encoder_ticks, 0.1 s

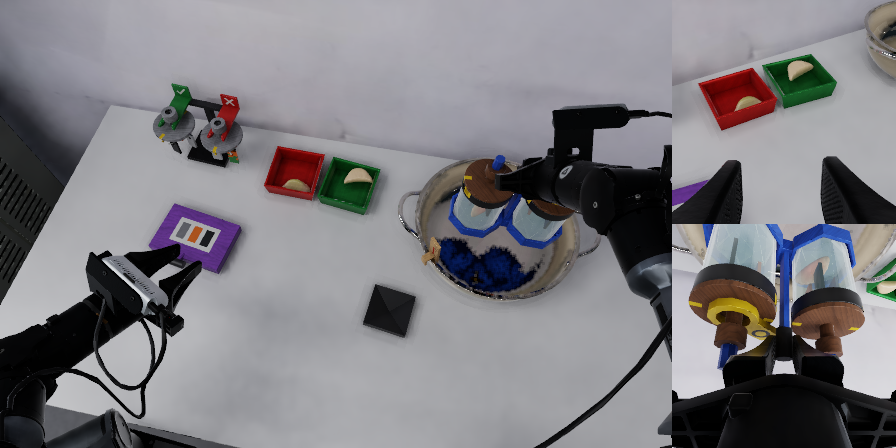R joints 11 96 -81 2 38 -1, 466 -202 221, 64 16 -76, -26 97 -1, 16. L joints 42 48 -13 -86 62 116, 242 245 199, 83 -43 -35, -46 -89 -2, 34. Camera 22 -10 796, 47 10 -88, 20 -98 0
2168,3141,1122,2070,2483,2039,16,2525,2596,1897,1075,2757,3363,34

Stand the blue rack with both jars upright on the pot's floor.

2179,3173,1208,2045,2364,2080,0,2525,2596,1897,1075,2757,3363,34
